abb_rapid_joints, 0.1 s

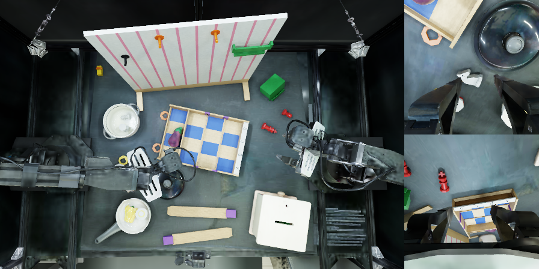R joints -16 -51 65 1 41 7, 54 -265 132, 15 54 -83, -92 37 8, 59. L joints -5 -1 30 2 60 -32, -26 156 84, 3 -2 -100, -91 -42 -1, 38. Camera 15 -2 855, 11 -1 -99, 0 -100 1
T_ROB_R: MoveAbsJ [-16.2,-51.2,65.2,1.0,40.7,7.4], vmax, fine, tool0;
T_ROB_R: g_MoveTo 58.6;
T_ROB_L: MoveAbsJ [-5.3,-1.0,29.8,1.8,59.6,-31.9], vmax, fine, tool0;
T_ROB_L: g_MoveTo 38.1;

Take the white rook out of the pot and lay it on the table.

T_ROB_L: MoveAbsJ [-1.1,-6.5,34.8,3.3,58.8,-35.7], vmax, fine, tool0;
T_ROB_L: g_MoveTo 36.4;
